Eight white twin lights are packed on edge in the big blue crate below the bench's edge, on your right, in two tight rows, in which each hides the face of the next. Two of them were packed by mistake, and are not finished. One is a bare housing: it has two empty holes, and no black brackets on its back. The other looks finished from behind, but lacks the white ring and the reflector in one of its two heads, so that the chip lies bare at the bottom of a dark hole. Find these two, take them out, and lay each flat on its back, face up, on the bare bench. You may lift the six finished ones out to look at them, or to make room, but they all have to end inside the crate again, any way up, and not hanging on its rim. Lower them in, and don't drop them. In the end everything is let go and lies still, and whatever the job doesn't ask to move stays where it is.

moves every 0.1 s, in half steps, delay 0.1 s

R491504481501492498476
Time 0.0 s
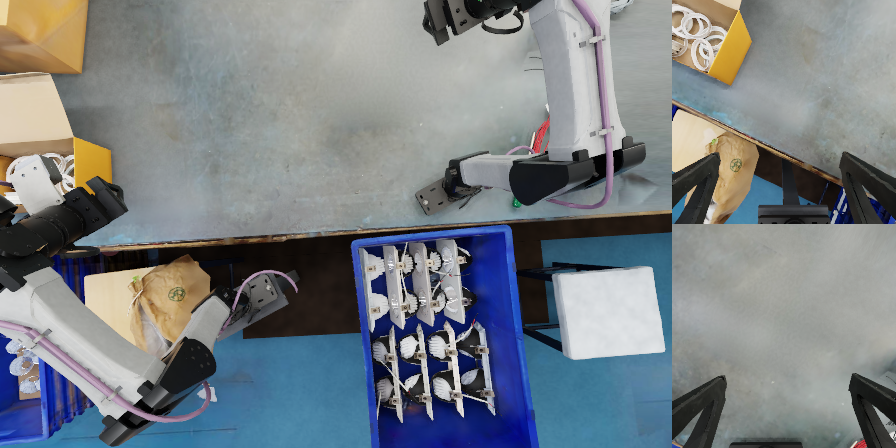C586 R547640356477587543587499550090 L390639268478588542588500547090

R483508460502484496476
R474514436501474494487
R471514419501468492500
R473516418501466492500
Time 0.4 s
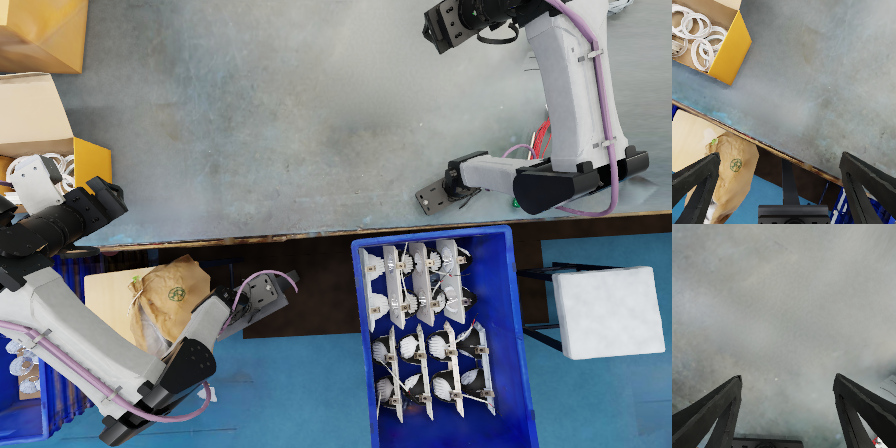C586 R543641350474587542582497557066 L390639268478588542588500547090

R476524412500466489500
R478528411499464488500
R482528418497466488500
R488528420497466488500
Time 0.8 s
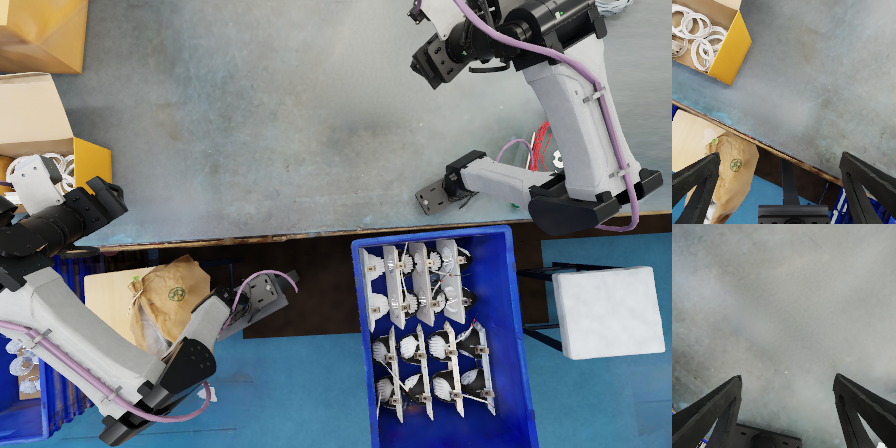C586 R537643337468587538569494572066 L390639268478588542588500547090

R489530416499466487500
R492530424499470487500
R498530422499468488500
R499532423499470488500
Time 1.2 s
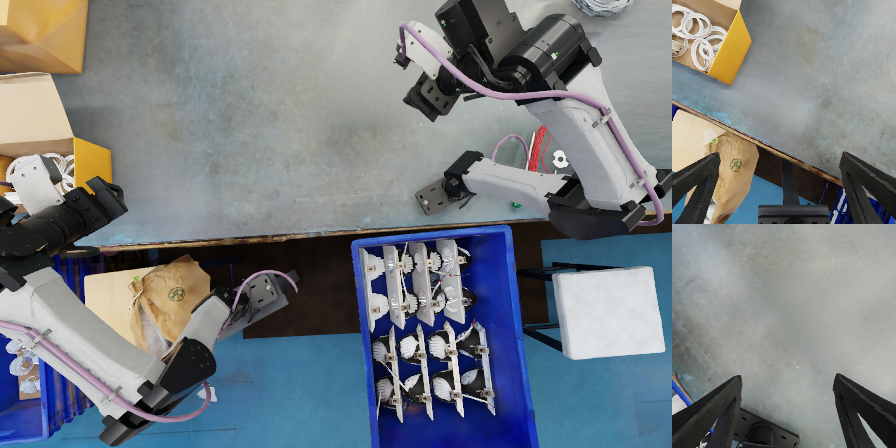C586 R533646324463587532552491585066 L390639268478588542588500547090

R503530435499474488500
R504530432499472488500
R505530430499472488500
R507528440499476488500
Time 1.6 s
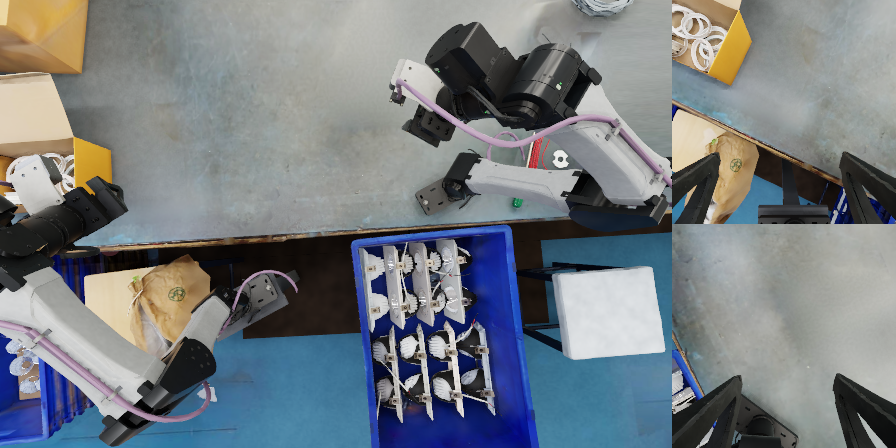C586 R531648312459587526534489593066 L390639268478588542588500547090

R510532439499474488500
R511534437500472489500
R512528448500478491500
R514528445500476491500
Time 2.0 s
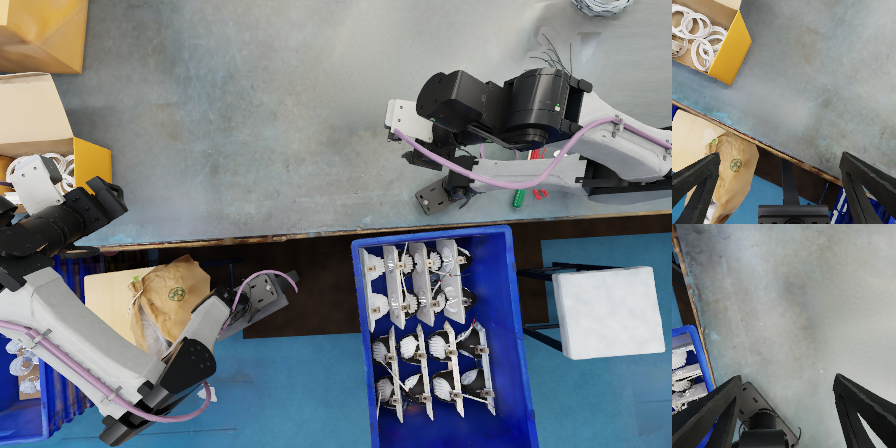C586 R530652300457589516513488598066 L390639268478588542588500547090

R515530443501474492500
R515528452501478492500
R517528453501478492500
R516528450503476493500
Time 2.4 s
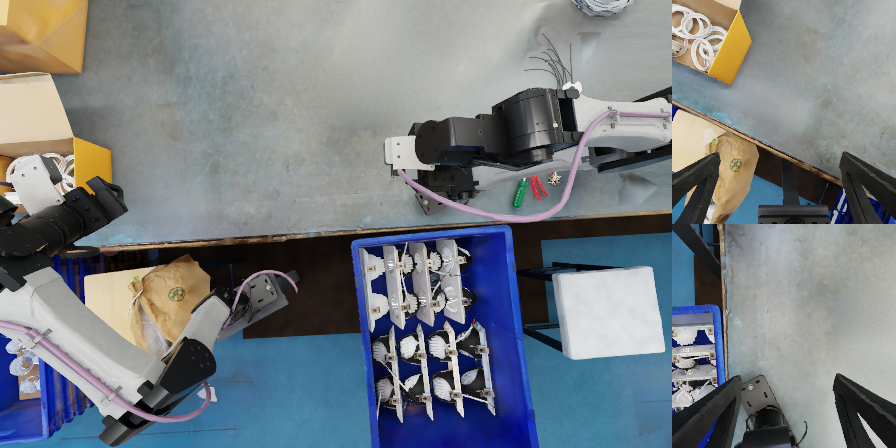C586 R530656290456590508494489599066 L390639268478588542588500547090

R515526456503478493500
R516526455503478493500
R516526450504476495500
R514522458504478495500
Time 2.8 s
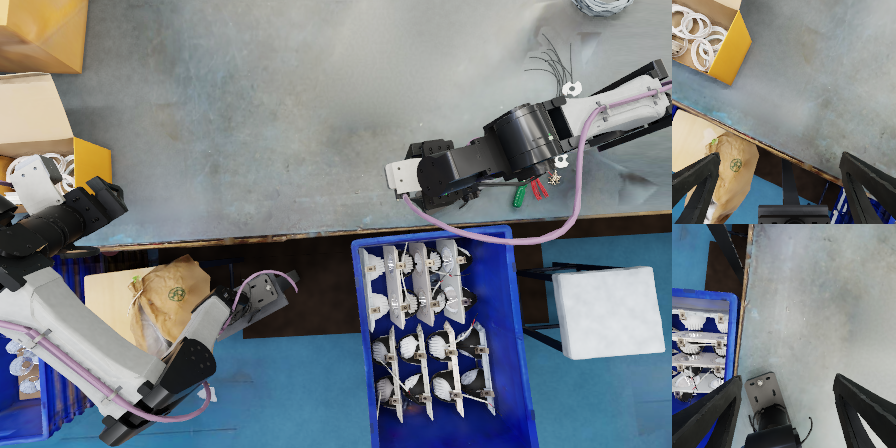C586 R532659281458591500477489597066 L390639268478588542588500547090

R512524453503478497500
R510524448505476498500
R510524452505476498500
R512524448505476498500
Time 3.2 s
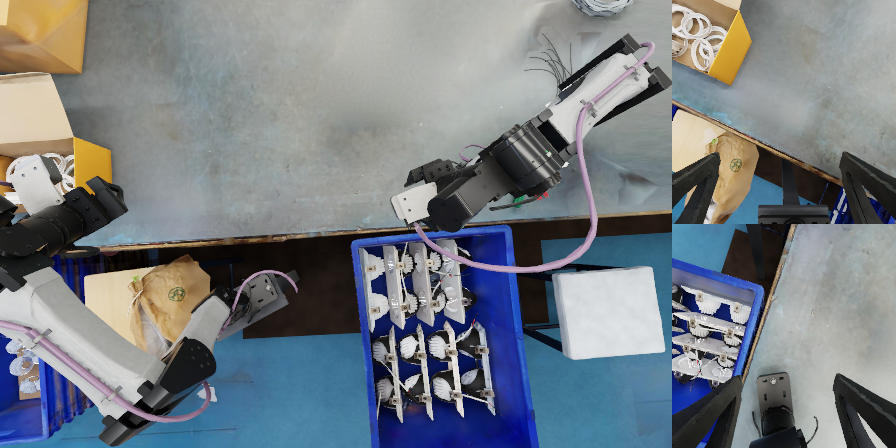C586 R535662270460592492458489590066 L390639268478588542588500547090

R514524445504476500500
R515522447504476500500
R516524444506476501500
R518522440505476502500
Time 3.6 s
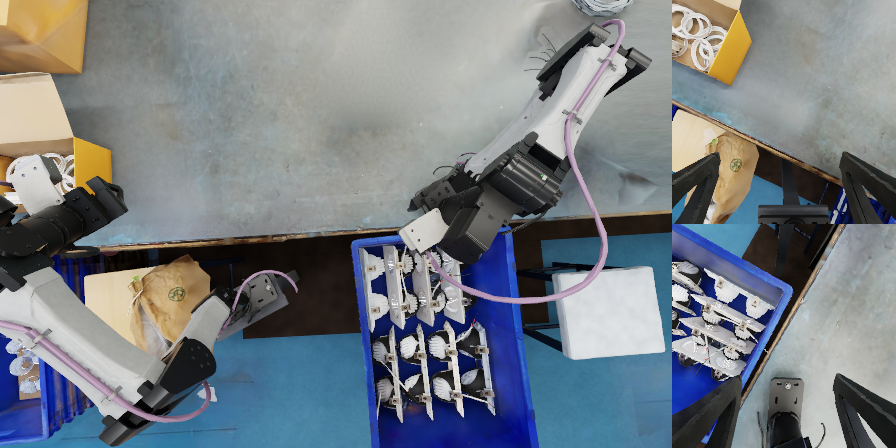C586 R538665261464592487443489581066 L390639268478588542588500547090

R521522444505476504500
R523524443505476504500
R524524441505476504500
R524522441505476504500
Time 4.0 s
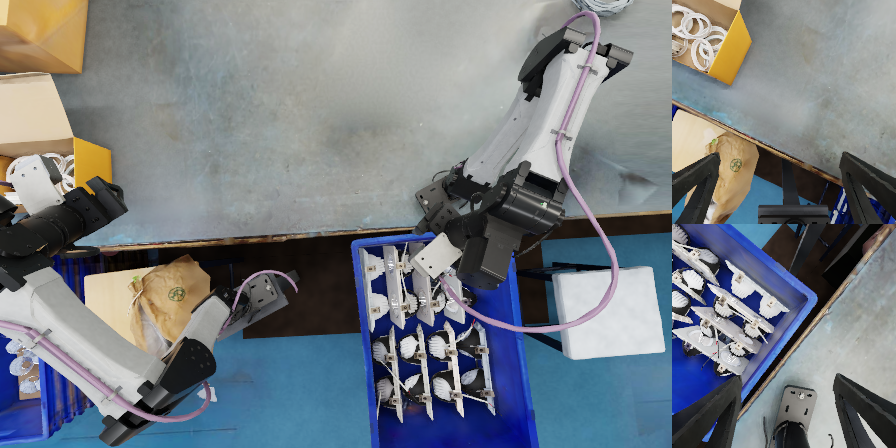C586 R542668250466593482429488570066 L390639268478588542588500547090

R528524438505474504500
R532524438504474506500
R534522439502472505500
R537524438501472507500
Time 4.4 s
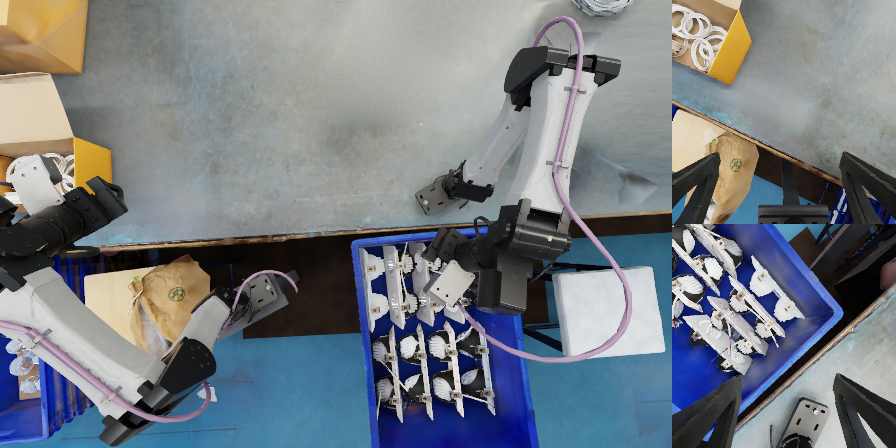C586 R549672239470593479418486556066 L390639268478588542588500547090

R539524437503472508500
R543524434503470508500
R545524435503470508500
R545520433500470509500
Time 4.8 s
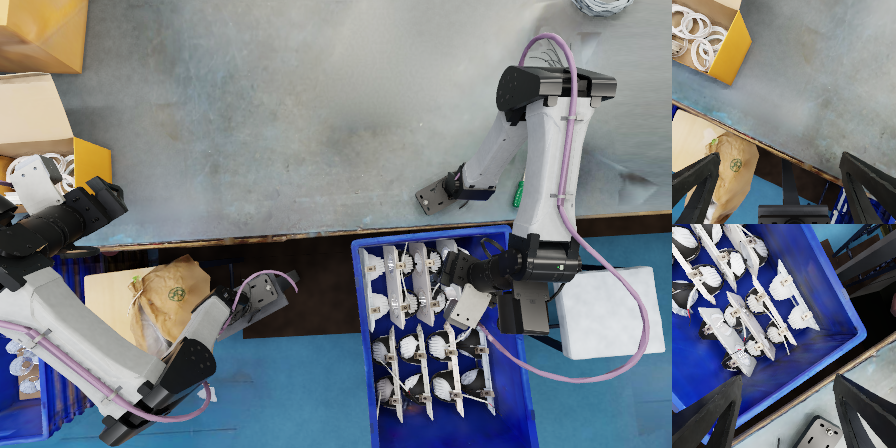C586 R557677229473593476410484541066 L390639268478588542588500547090

R548514427499468508500
R531504446497478507500
R532504444496476509500
R537508442496474509500
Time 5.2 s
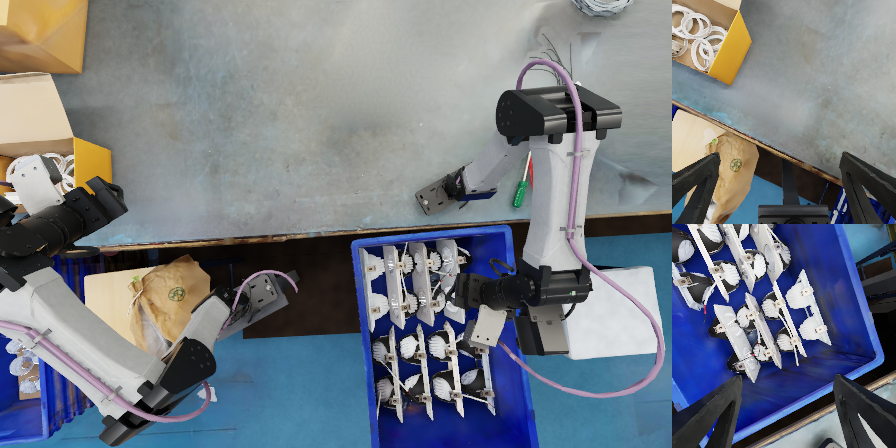C586 R564681219475593473405483528066 L390639268478588542588500547090

R550514433498468510500
R537510446499476508500
R537508446497476507500
R541510442497472507500
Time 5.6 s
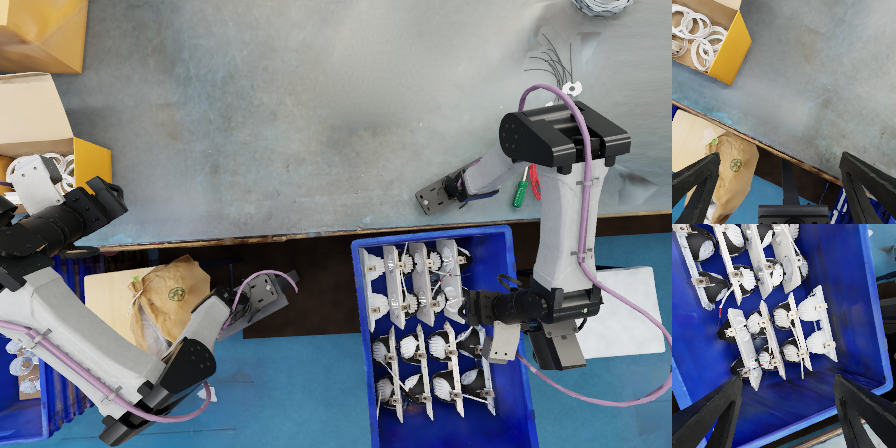C586 R572684211478593470403481514066 L390639268478588542588500547090

R554516434498468510500
R542514446499474508500
R543514447499474508500
R545514443498472510500
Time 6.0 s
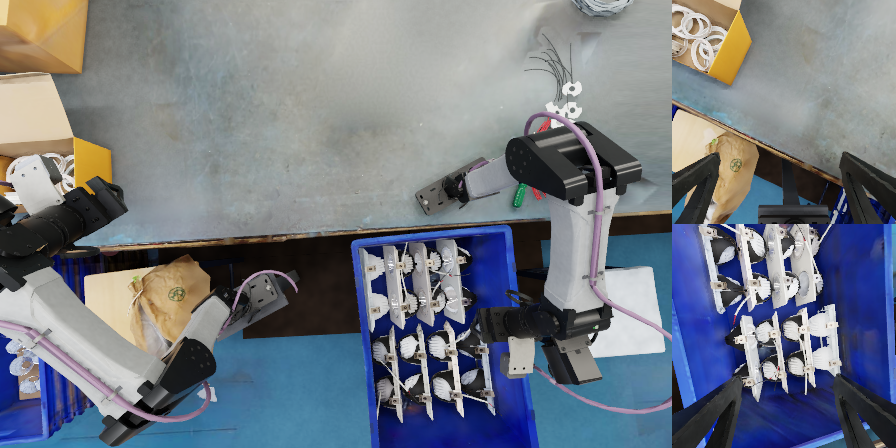C586 R580687203480592467402479501066 L390639268478588542588500547090

R558520434498468510500
R544516450499474508500
R542516451499474508500
R546516446498472510500
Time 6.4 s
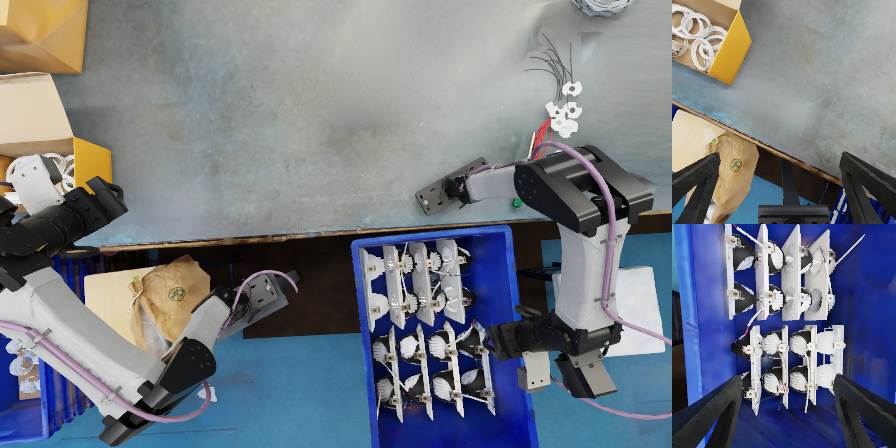C586 R587691195483592464403477488066 L390639268478588542588500547090

R556522439498468510500
R548520451499472508500
R539518461499476508500
R533512465498478505500
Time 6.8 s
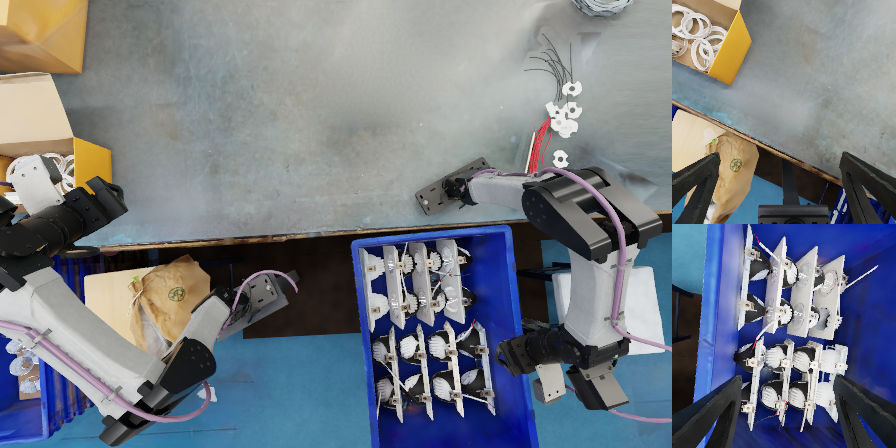C586 R595694187485591461406475476066 L390639268478588542588500547090

R535514465498480505500
R531514470500482504500
R528514475500484504500
R524510480500486504500
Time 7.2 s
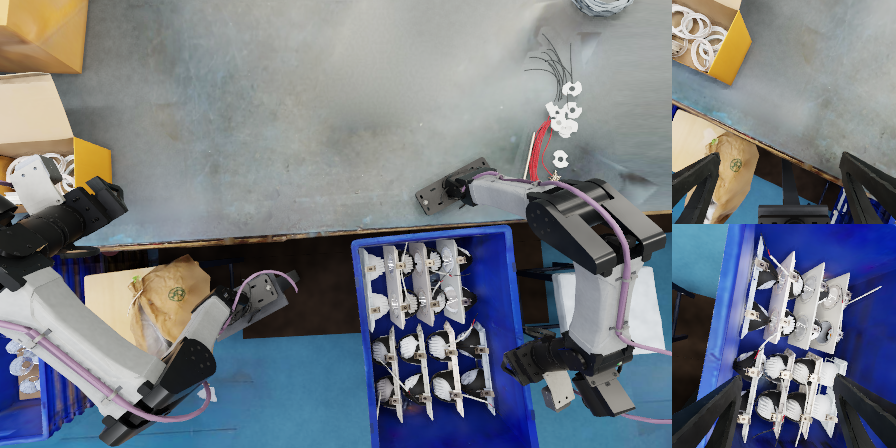C586 R599696182487590459409473469066 L390639268478588542588500547090

R522510486501488503500
R522510486503488503500
R519512487503488503500
R521512487503488503500
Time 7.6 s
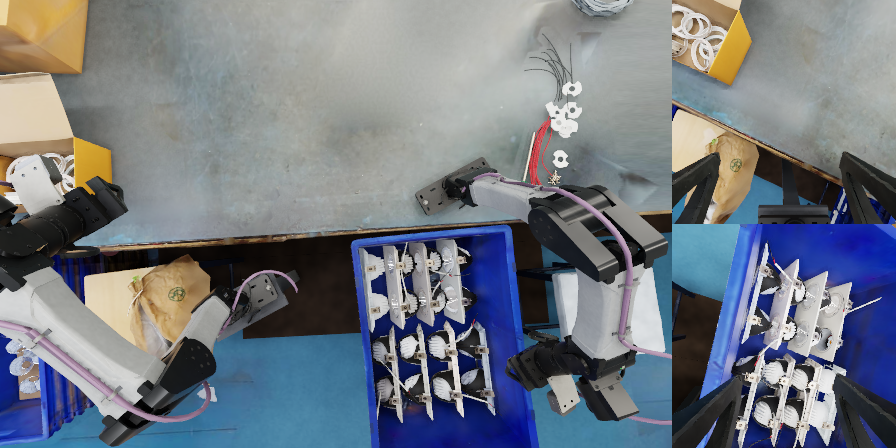C586 R602697179488590457411471465066 L390639268478588542588500547090

R518512493504490502500
R515508496502494501500
R512508499
R510506498
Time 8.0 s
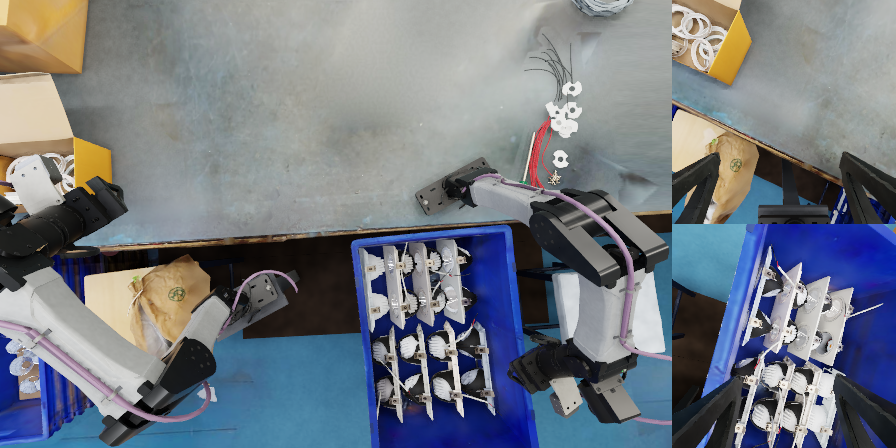C586 R603697178489590457412471462066 L390639268478588542588500547090

R509508500
R509508500
R509508500
R508508501
R508508501
R508508501
R508508501
R508508501
R508508501
R506504501
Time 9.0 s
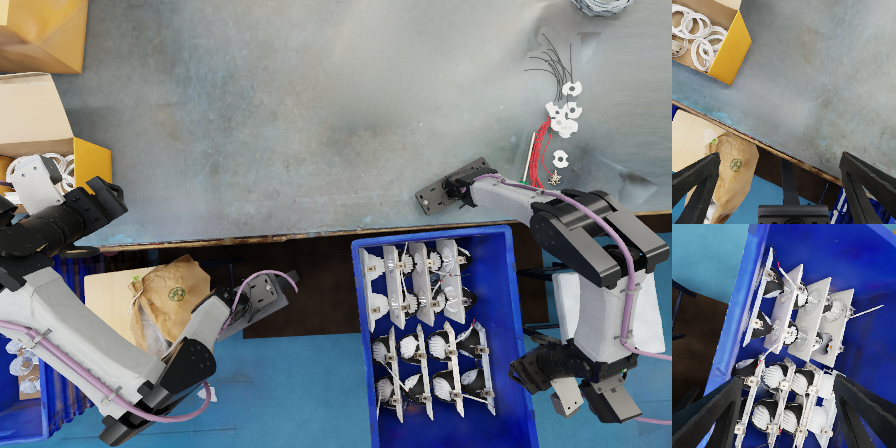C586 R604698178489590457412471462066 L390639268478588542588500547090

hold
hold
hold
hold
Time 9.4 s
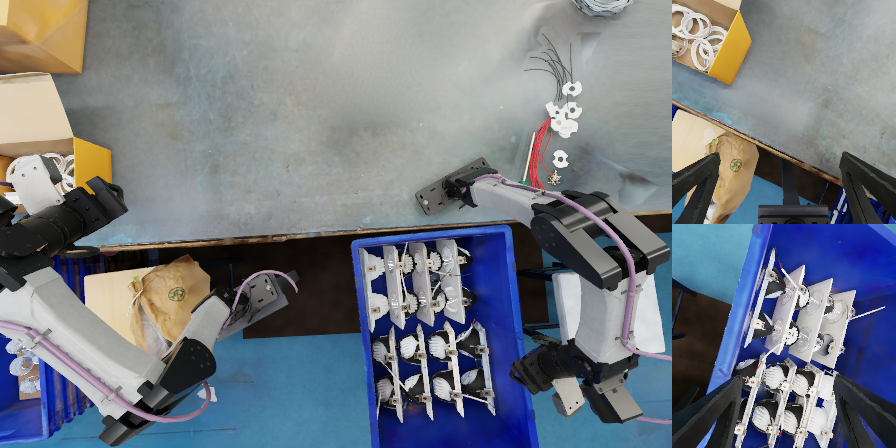C586 R604698178489590457413471461066 L390639268478588542588500547090

hold
hold
R498502504
R498502504
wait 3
R484514491503502499500
R470524478503504497500
R453540464505508494500
R439546451502510490500
R435544445501512487500
R440540443498510486500
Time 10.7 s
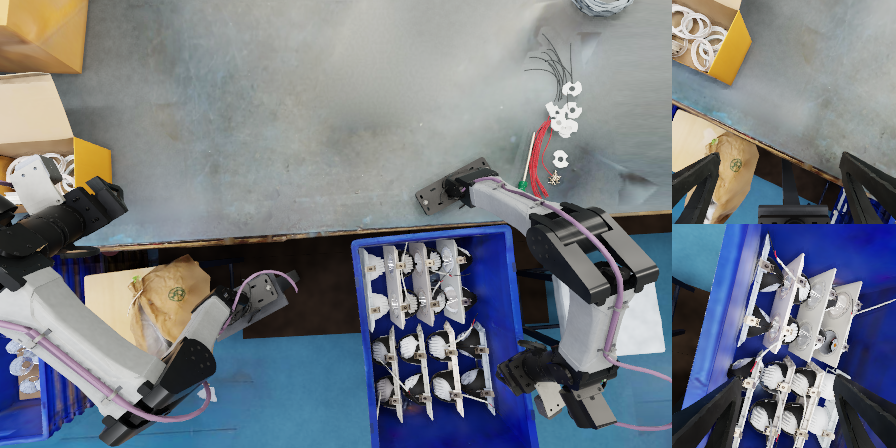C586 R598705174489592463411475463066 L390639268478588542588500547090

R446538441498508486500
R447538443495508487500
R444542444497508488500
R440544447498508486500
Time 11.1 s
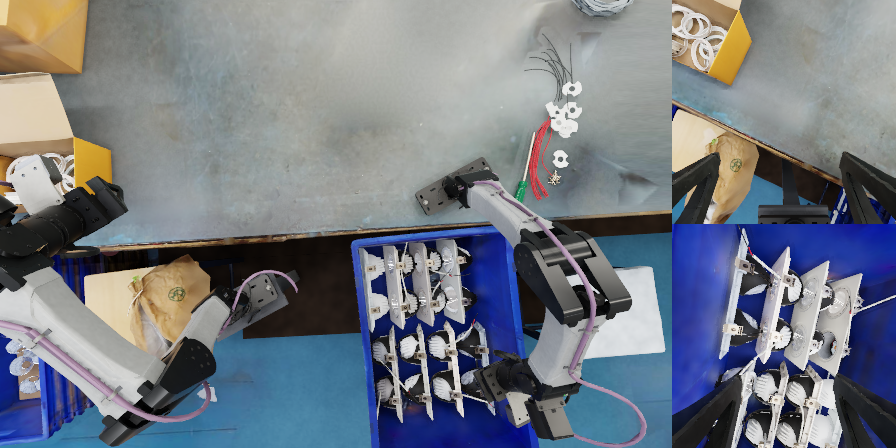C586 R588713167492593465407480468066 L390639268478588542588500547090

R440542449498508486500
R439542451496508485500
R438544453495508487500
R442546454495508487500
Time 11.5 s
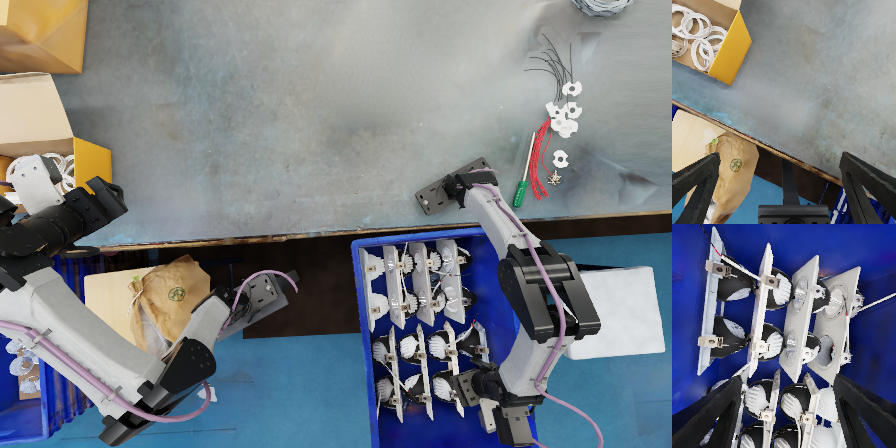C586 R578720160496594466405486473066 L390639268478588542588500547090

R441552456495508487500
R442554459495508487500
R442554459495508487500
R439552460495508487500
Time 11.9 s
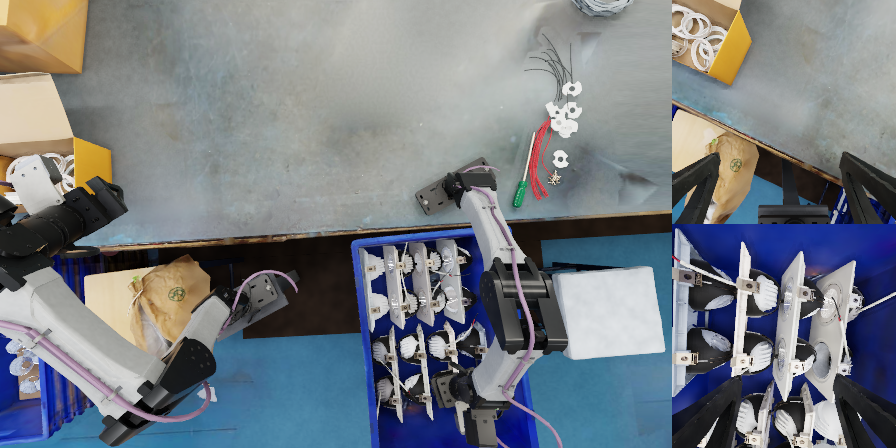C586 R568729154499594466403491478066 L390639268478588542588500547090

R437550461495508487500
R435546464493508486500
R429544468494508484500
R427540472494508484500
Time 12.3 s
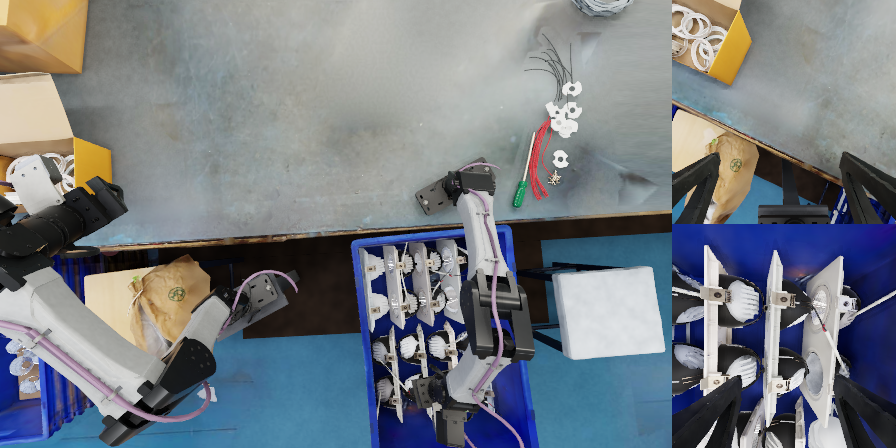C586 R558738149503594465401497483066 L390639268478588542588500547090

R431536473495508487500
R450526484497504488500
R466528493498502490500
R476530500500500491500
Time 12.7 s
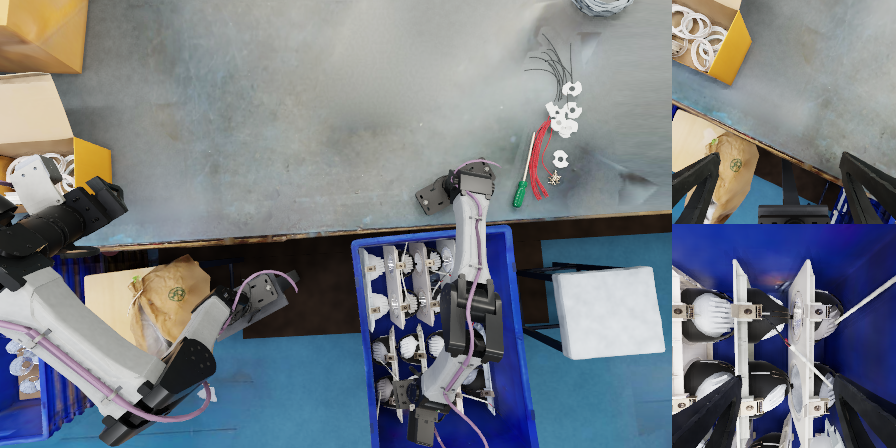C586 R548743144505592462401501488066 L390639268478588542588500547090

R478532501500500491500
R475532502500502491500
R473526501501502494500
R475520502501502494500
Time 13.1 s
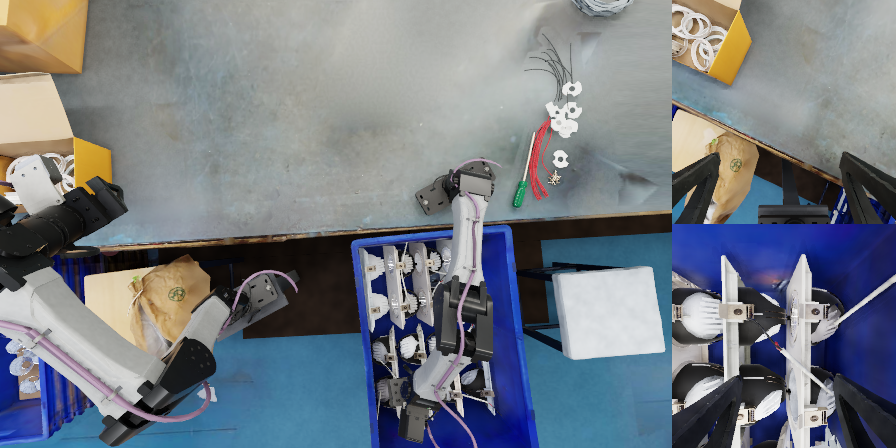C586 R545747144508592462401504489066 L390639268478588542588500547090

R478518499
R483518503501502494500
R482520505501502494500
R483520508501502494500
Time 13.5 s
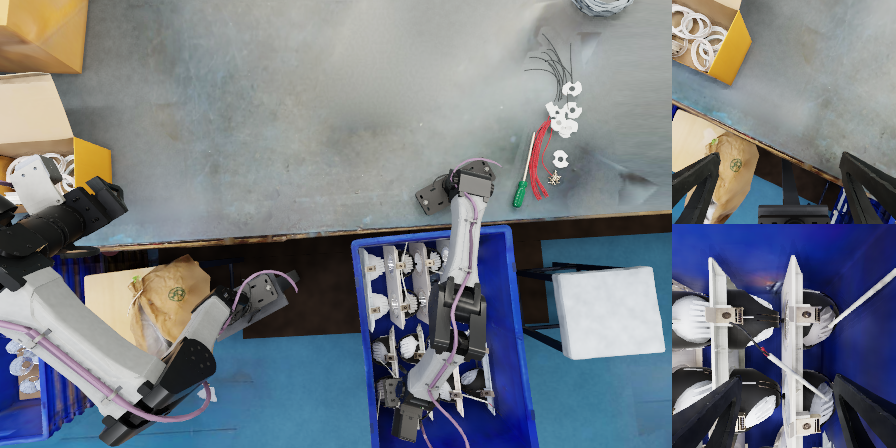C586 R543749142509592461401505489066 L390639268478588542588500547090

R486516507
R489512506
R492508503
R492508503
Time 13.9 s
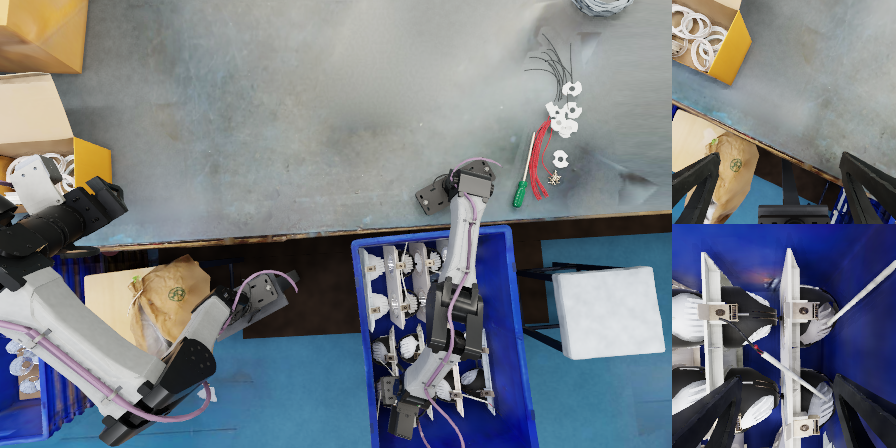C586 R542750143510592461401506490066 L390639268478588542588500547090

R492508503
R492508503
R492508503
R492508503
R493508506
R493508506
R493508506
R493508506
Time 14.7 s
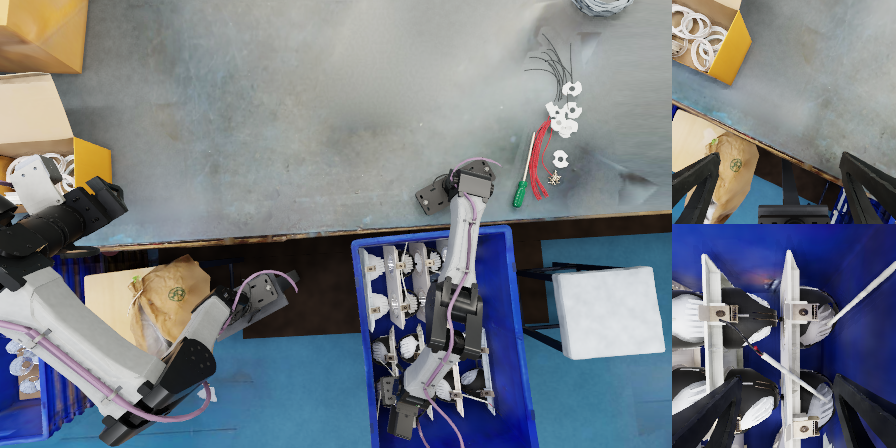C586 R541750143510591461401507490066 L390639268478588542588500547090

R494508504
R496508505
R496506505
R497504503
R497502501
R497502503
R497502503
R497502503
R497502503
R497502503
R497502503
R497504501
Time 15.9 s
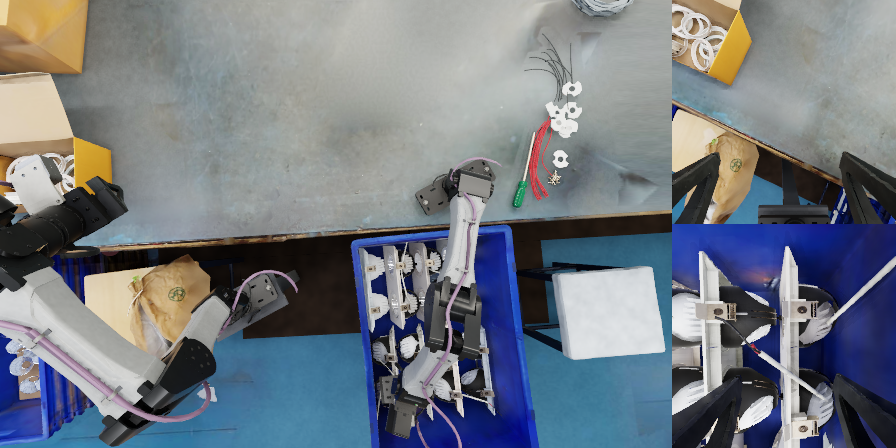C586 R541750143511591461401507490066 L390639268478588542588500547090

hold
hold
hold
R504532502500500500480
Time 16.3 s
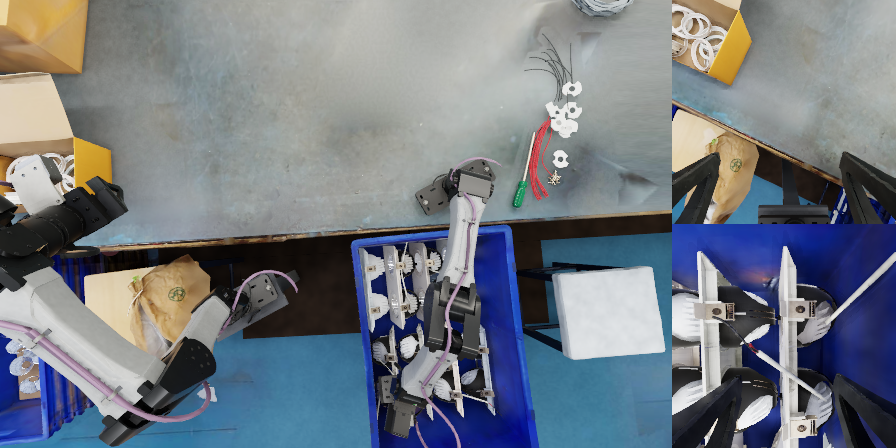C586 R540750143511591461401507490066 L390639268478588542588500547090

R504556502500500500480
R505570504500500500489
R504550502
R501528492
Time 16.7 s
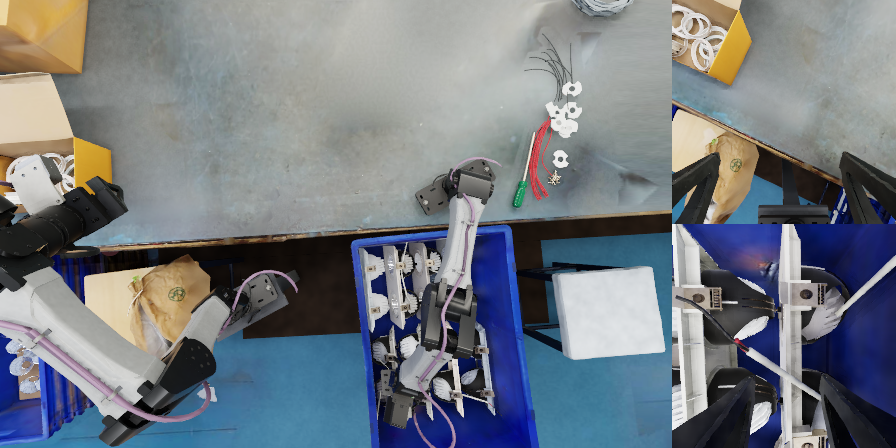C586 R541760146511592463401508490047 L390639268478588542588500547090

R498512479492500503500
R499512478492500503500
R501518483495502502500
R502518490
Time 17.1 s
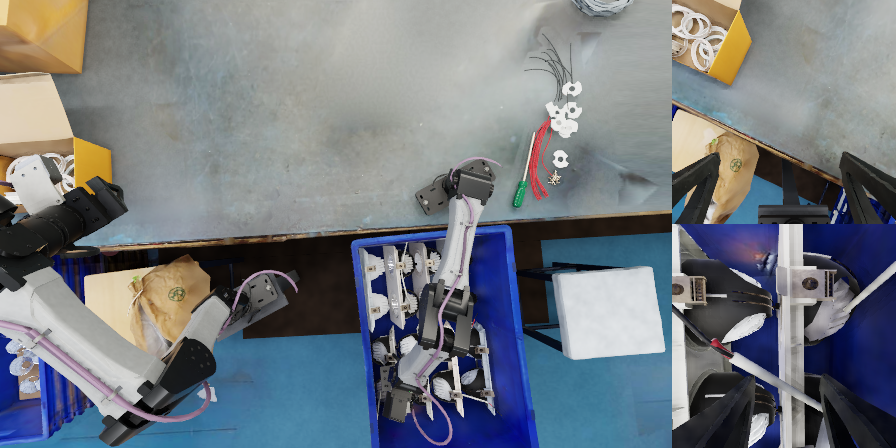C586 R541765145511592462401508490047 L390639268478588542588500547090

R502516490
R503510488
R501508487
R501508487
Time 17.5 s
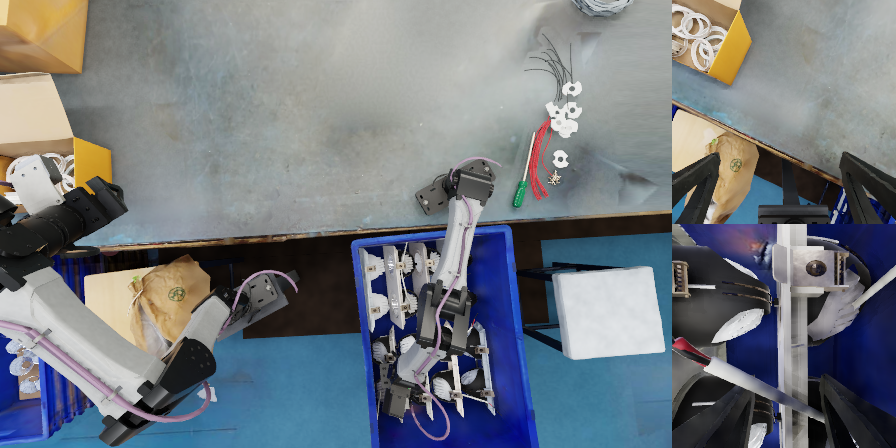C586 R541768146511592462401508490047 L390639268478588542588500547090

R501504487
R501500487
R503494488
R501492487
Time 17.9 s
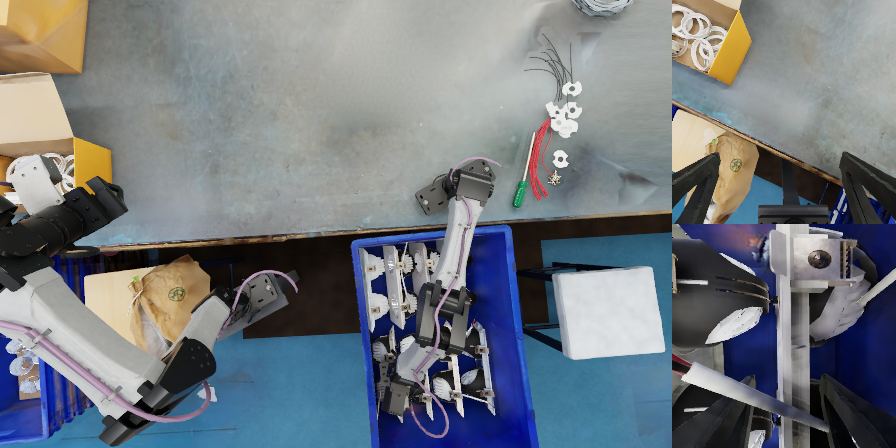C586 R541770146511592462401508490047 L390639268478588542588500547090

R501492487
R501492487
R503492488
R503492488
R502492490
R502494490
R502492490
R502492490
R502494490
R502494490
R502492490
R502494490
R502494490
R502494490
R502494490
R502494490
R500494491
R499494493
R499494493
R501496494
R501496494
R501496494
R506496496499502502460
R512496497499502502460
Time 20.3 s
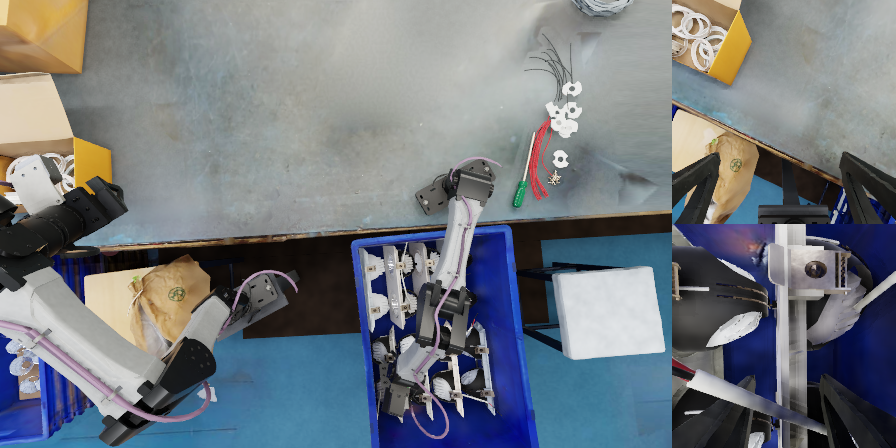C586 R541770145511592461401508490037 L390639268478588542588500547090

R521496498499502502474
R522494501499502502494
R520496500500504504494
R517496501501504503495
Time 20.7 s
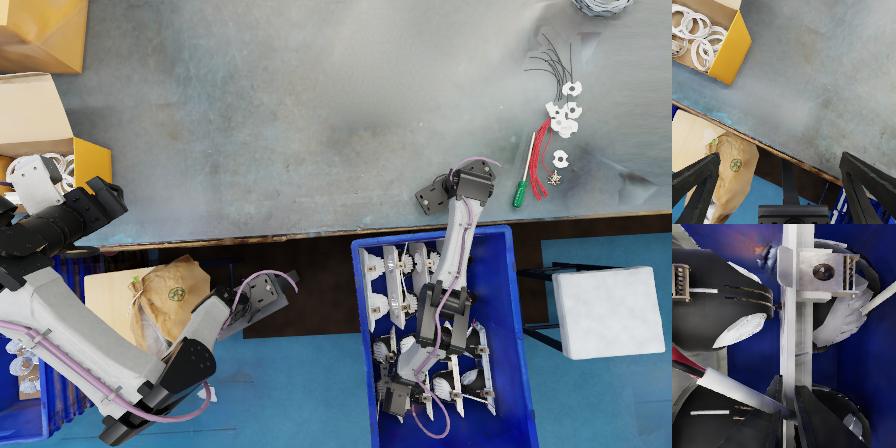C586 R542770145512591460401509490006 L390639268478588542588500547090

R509470480493504506495
R504444458483502508495
R497418437475502511495
R491394417466502513495
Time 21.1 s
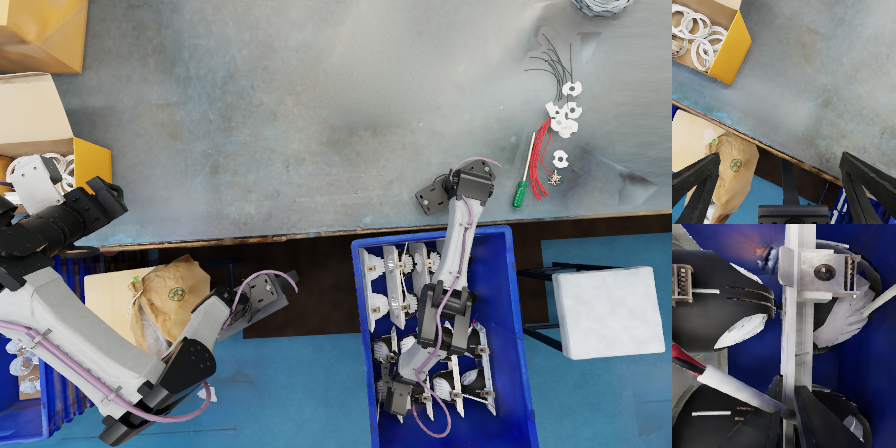C586 R542769145512591460401508490006 L390639268478588542588500547090

R488370409461500513495
R488370409461500513495
R487372411464500512495
R487372411464500512495
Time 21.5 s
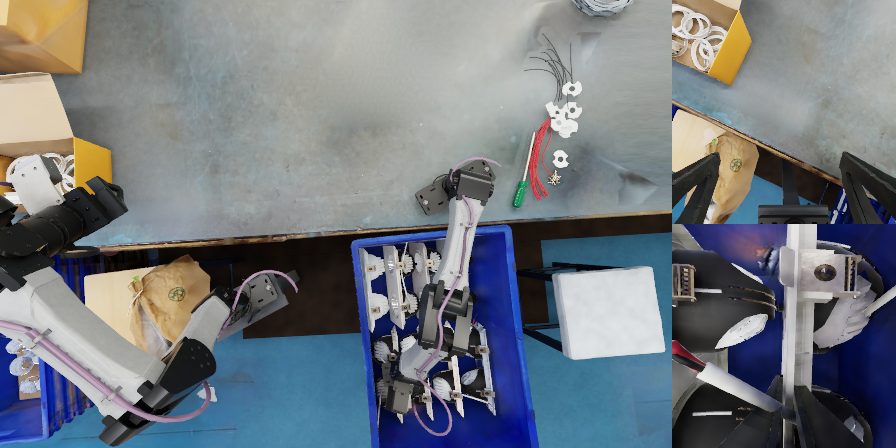C586 R543769145511590459401507490006 L390639268478588542588500547090

R487372411464500512495
R485372410464500512495
R485372410465500510495
R485372410465500510495
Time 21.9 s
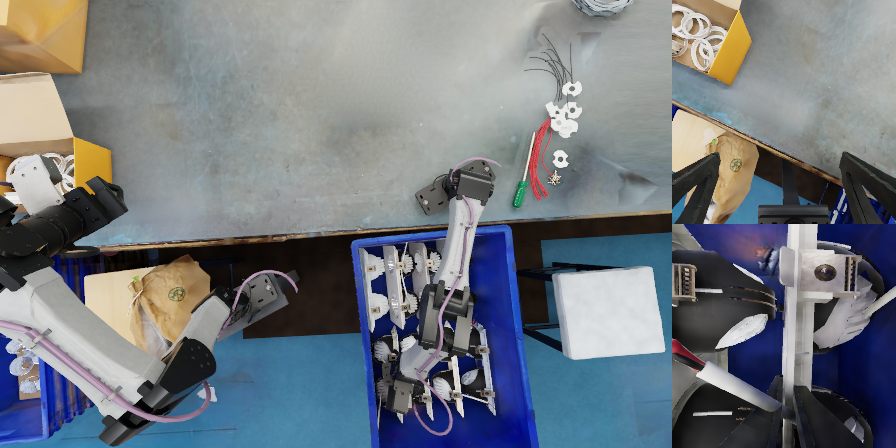C586 R543769145511590458401507490005 L390639268478588542588500547090

R485372410465500510495
R485374410465500510495
R485374410465500510495
R485372410465500510495
R485372410465500510495
R485372410465500510495
R500500500500500500495
hold
R499496497
R500496496
R502472475491498505495
R507448455483496508495
R509434445478496510495
R512420435473494512495
R512404429468494512495
R512390420464494512495
R510380419464494512496
